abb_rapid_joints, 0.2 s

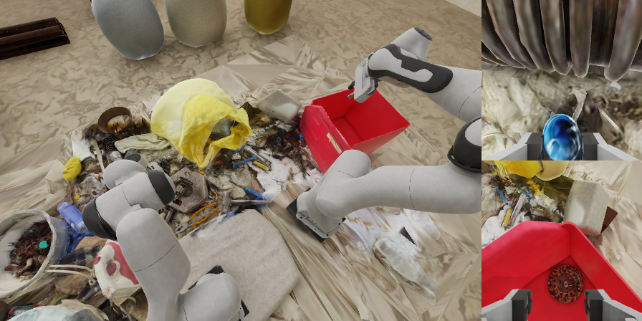R joints 16 -38 -73 -134 -20 121 -33, 260 -683 409, 27 19 -94, 59 -81 0, 43. L joints -7 58 8 -99 8 156 31, 627 303 16, 1 17 -99, 5 -98 -17, 27. Camera 35 117 1051, 35 -27 -90, -61 -79 0
T_ROB_R: MoveAbsJ [16.4,-38.1,-72.9,-134.4,-19.7,120.6,-33.3], vmax, fine, tool0;
T_ROB_R: g_MoveTo 43.0;
T_ROB_L: MoveAbsJ [-7.5,57.6,7.7,-99.1,8.3,156.2,31.3], vmax, fine, tool0;
T_ROB_L: g_MoveTo 26.7;

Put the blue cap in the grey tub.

T_ROB_R: MoveAbsJ [11.2,-40.2,-66.5,-140.8,-21.0,122.6,-31.8], vmax, fine, tool0;
T_ROB_R: g_MoveTo 43.6;
T_ROB_L: MoveAbsJ [-6.6,49.5,7.6,-104.8,8.9,153.2,32.8], vmax, fine, tool0;
T_ROB_L: g_MoveTo 20.4;
